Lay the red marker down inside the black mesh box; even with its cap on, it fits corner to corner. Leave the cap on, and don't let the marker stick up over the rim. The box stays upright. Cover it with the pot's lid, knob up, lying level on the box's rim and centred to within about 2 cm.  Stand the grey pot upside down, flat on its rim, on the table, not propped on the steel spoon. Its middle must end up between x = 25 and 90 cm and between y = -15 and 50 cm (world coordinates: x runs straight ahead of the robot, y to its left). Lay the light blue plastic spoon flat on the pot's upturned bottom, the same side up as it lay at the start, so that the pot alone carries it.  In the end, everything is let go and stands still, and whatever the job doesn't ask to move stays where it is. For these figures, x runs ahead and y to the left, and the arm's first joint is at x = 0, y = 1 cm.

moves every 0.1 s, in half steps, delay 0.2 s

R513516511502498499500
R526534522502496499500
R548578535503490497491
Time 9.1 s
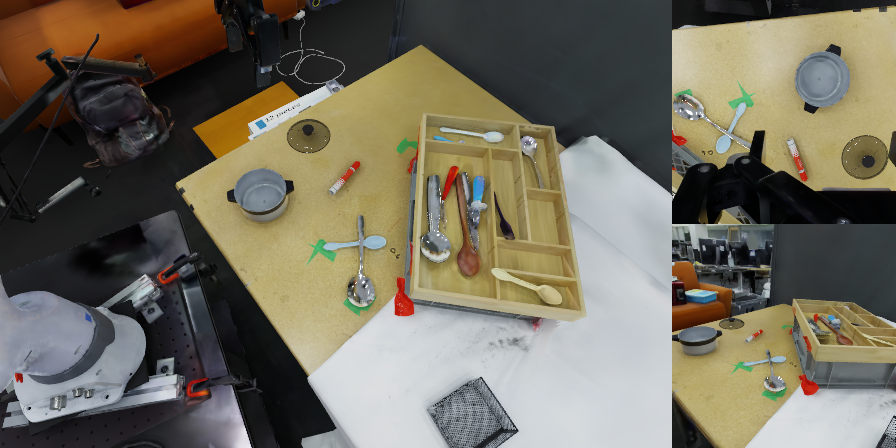C562 R465591367486598489447502585089e392513288

R563618543505484497491
R577654548507478494486
R581672549507476494493
R581678547507474494488
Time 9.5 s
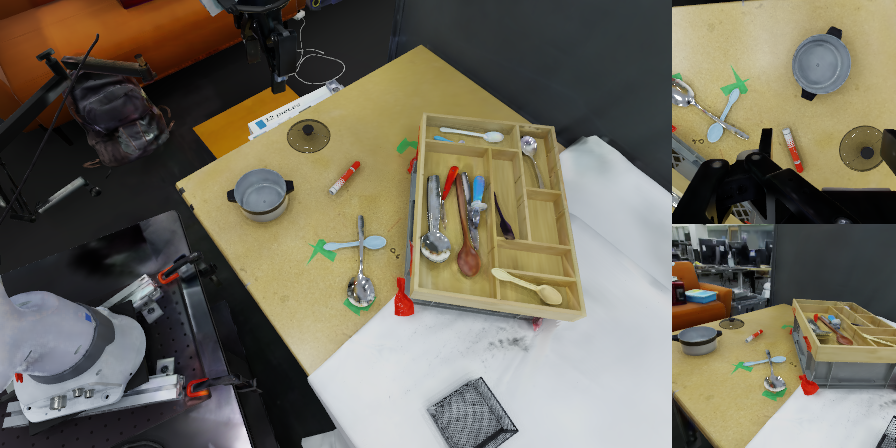C562 R473603373489599492443500582078e398515293

R583676547507474494493
R583672547506474492487
R586670546506474492492
R589666547506474492488
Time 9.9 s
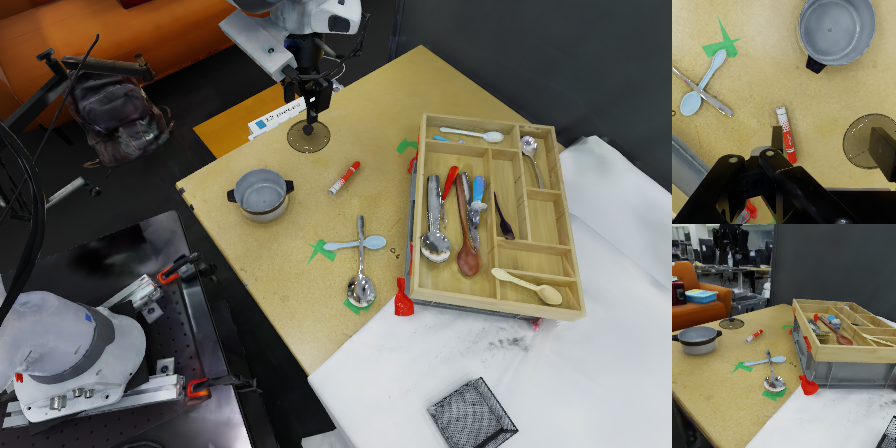C562 R484630381492600494434499575064e412520302

R592666550508474492493
R594664552508474492488
R593664554506474492493
R576648544505478495494
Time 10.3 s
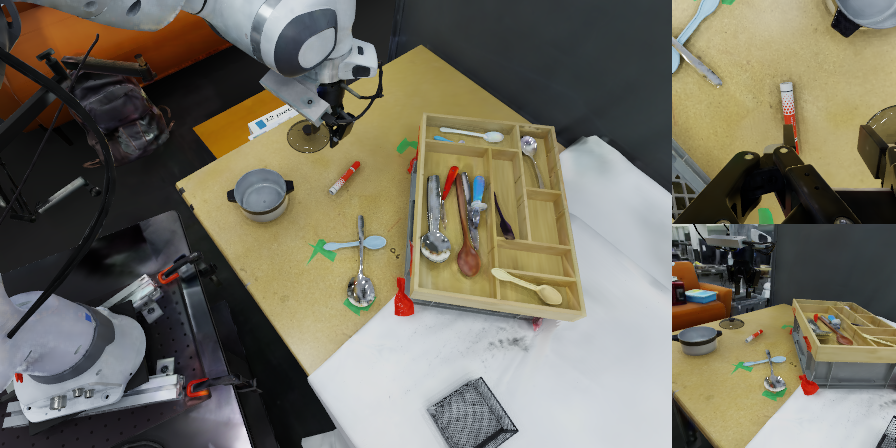C562 R495655387497600498426499567049e426530311

R559634534503484495500
R536598518501490496500
R517568502501492496500
R508532498501494496500
